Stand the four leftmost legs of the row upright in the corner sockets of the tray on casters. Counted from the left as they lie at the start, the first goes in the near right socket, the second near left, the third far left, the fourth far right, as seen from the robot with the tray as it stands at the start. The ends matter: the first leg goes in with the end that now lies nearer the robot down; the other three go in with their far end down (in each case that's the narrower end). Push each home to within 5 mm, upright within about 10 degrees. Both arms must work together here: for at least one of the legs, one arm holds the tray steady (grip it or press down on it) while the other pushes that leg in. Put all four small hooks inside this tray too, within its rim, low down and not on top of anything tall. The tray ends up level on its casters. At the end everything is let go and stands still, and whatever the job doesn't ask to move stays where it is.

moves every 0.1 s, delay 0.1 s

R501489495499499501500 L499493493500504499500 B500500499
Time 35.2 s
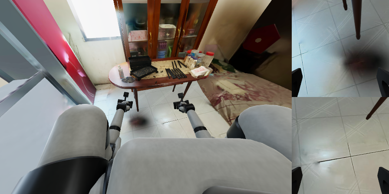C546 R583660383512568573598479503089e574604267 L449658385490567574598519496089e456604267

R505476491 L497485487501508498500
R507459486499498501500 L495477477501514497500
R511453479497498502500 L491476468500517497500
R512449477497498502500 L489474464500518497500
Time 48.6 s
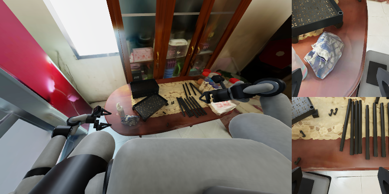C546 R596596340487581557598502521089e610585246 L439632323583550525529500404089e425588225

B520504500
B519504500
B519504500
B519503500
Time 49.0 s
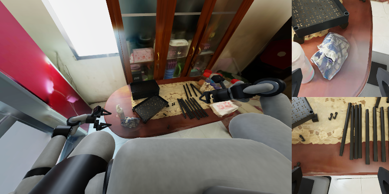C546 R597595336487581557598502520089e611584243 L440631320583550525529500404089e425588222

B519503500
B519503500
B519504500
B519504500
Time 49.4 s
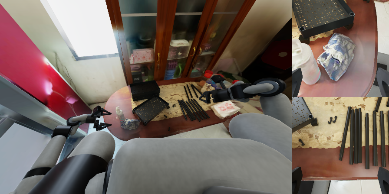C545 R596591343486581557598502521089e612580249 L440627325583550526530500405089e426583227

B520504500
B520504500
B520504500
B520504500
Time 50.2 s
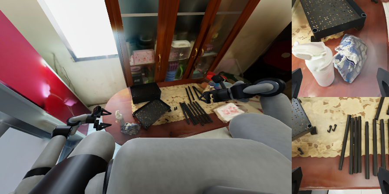C545 R596594340487581557598502519089e610584246 L440631325583550524528500404089e424587227

B519503500
B519503500
B519503500
B519504500
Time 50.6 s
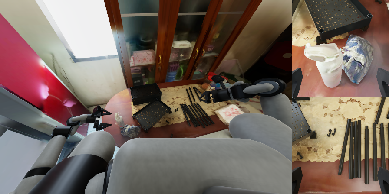C546 R595596340487581557598502520089e609585246 L438633324583550525529500404089e423589226

B520504500
B515503500
B510502500
B505502500
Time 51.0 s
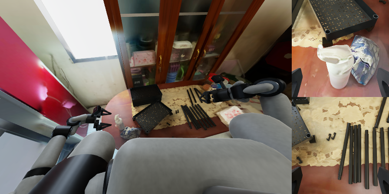C546 R597598338487581557598502520089e611587244 L440634322583550525529500404089e425590224

hold
hold
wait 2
R493510498500500499460
R486522497499499499460
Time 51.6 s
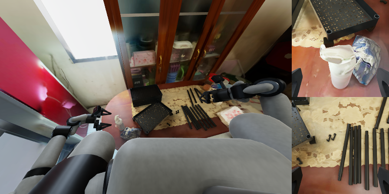C546 R594592343487581557598501520082e609581249 L438628326583550525529500404089e424584228

R479531495498498500460
R481531495497498500477
R480531495497498500492
R487520497
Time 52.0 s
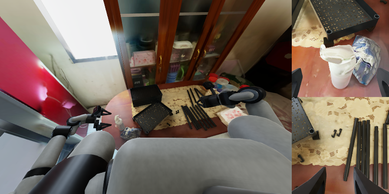C546 R587603342487583554597501523032e607584246 L438628326583550525529500404089e424584228

R486520497499499500500e499501493
R484525497499498499500e499501493
R480532494498497499500
R487521496
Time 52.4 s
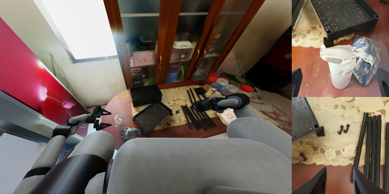C546 R581613341486584552597501525031e605586244 L438628326583550525529500404089e424584228

R486520496498498500500
R484525497498498499500
R481531495498498499500e490509498
R490520498e489510498
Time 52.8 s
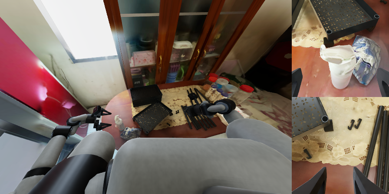C546 R574623339486586549596500528031e605586243 L438628326583550525529500404089e424584228

R485520497498497501500
R481525496496495500500
R478530495495493499500
R490516500499496499500
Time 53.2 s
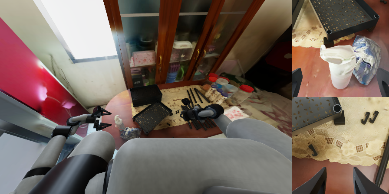C546 R567634336484588545594501533031e603588243 L438628326583550525529500404089e424584228

R489511500498491498500e502496508
R484514498496484496500e508489517
R477517495494481497500
R483513498495481496500
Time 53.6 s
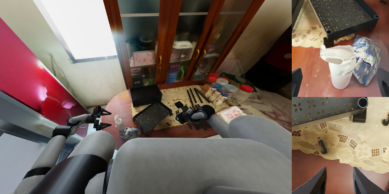C546 R559642334479591537587501548031e605585248 L438628326583550525529500404089e424584228

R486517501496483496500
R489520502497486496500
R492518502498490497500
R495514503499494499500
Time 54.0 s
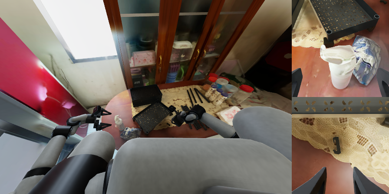C546 R554650332477594526574500567031e608579258 L438628326583550525529500404089e424584228

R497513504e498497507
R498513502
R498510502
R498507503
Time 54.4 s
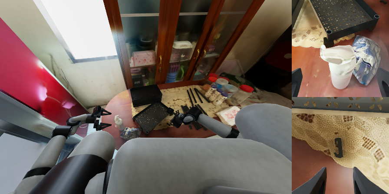C546 R553656333476594524572501569031e607578261 L438628326583550525529500404089e424584228

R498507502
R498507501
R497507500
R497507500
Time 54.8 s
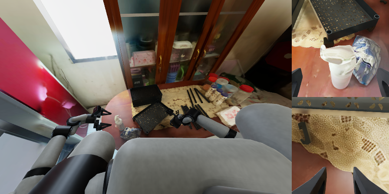C546 R553659333477594525572500569031e606579261 L438628326583550525529500404089e424584228

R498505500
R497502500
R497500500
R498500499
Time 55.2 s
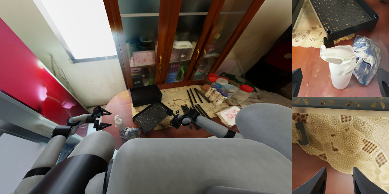C546 R553660334477594525572500569031e606580261 L438628326583550525529500404089e424584228

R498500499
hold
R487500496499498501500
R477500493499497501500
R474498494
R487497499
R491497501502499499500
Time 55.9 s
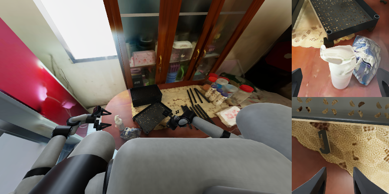C546 R545661331474594522570503571031e603582261 L438628326583550525529500404089e424584228

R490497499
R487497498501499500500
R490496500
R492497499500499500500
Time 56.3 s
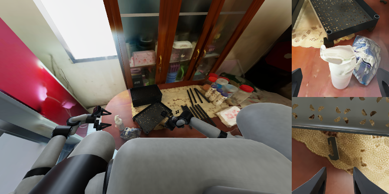C546 R541661330474594522569502572031e601584262 L438628326583550525529500404089e424584228

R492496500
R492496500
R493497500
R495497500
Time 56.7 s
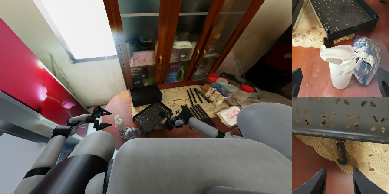C546 R538661329474594521568503573031e600585262 L438628326583550525529500404089e424584228

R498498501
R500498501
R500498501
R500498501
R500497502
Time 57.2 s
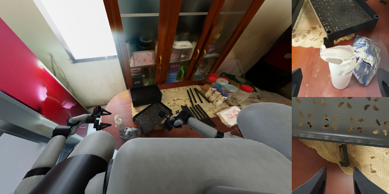C546 R537661329474594522568502573031e600585262 L438628326583550525529500404089e424584228

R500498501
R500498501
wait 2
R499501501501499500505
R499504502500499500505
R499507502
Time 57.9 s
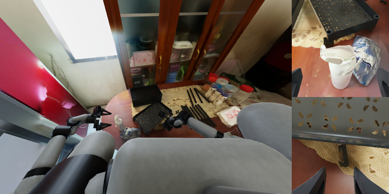C546 R537661329474594522568501573034e599586262 L438628326583550525529500404089e424584228

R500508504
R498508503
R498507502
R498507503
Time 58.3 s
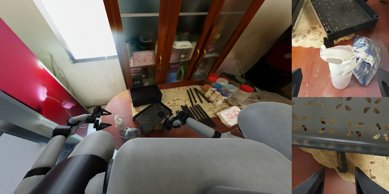C546 R537664330475594522568501573035e598586263 L438628326583550525529500404089e424584228

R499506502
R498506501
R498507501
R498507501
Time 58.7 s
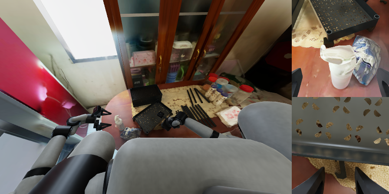C546 R536666332475594523568501573035e597587264 L438628326583550525529500404089e424584228

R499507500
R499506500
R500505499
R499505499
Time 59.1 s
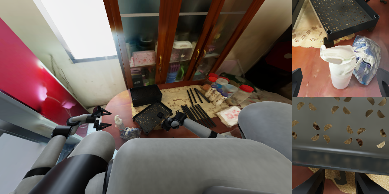C546 R536668332475594523568501573035e596588264 L438628326583550525529500404089e424584228

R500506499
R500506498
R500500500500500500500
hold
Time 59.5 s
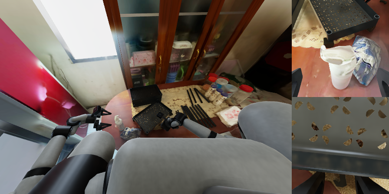C546 R536669332475594523568501573035e596588265 L438628326583550525529500404089e424584228

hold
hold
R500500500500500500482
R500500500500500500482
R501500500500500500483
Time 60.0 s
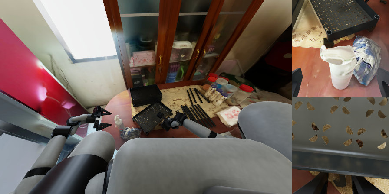C546 R536669332475594523568500573021e595588265 L438628326583550525529500404089e424584228

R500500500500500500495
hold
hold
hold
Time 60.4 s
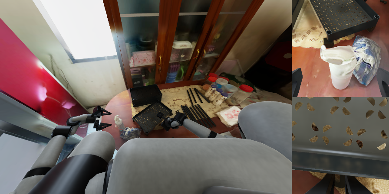C546 R536669332474594523568500574012e595588265 L438628326583550525529500404089e424584228

hold
R500499500500500500488
R500499500500500500488
R500499500500500500489
hold
